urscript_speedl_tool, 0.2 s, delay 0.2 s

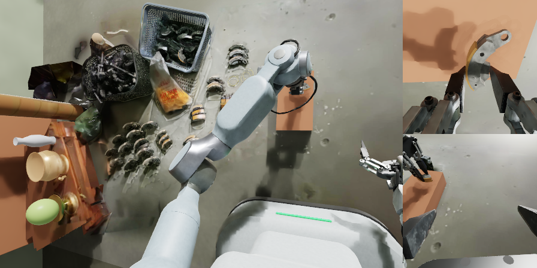R 201 763 -4, -14 59 79, 99 0 17, 101. L -3 894 179, 14 99 0, 7 -1 100, 29. Camera 991, -41 91 1, 91 41 0

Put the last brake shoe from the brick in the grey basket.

speedl(in_tool([0.000, 0.000, 0.000, 0.00, 0.00, 0.00]), a=5) # right
rq_move(0) # right
speedl(in_tool([0.191, 0.040, -0.129, -0.14, 0.35, 0.55]), a=5) # left
rq_move(255) # left
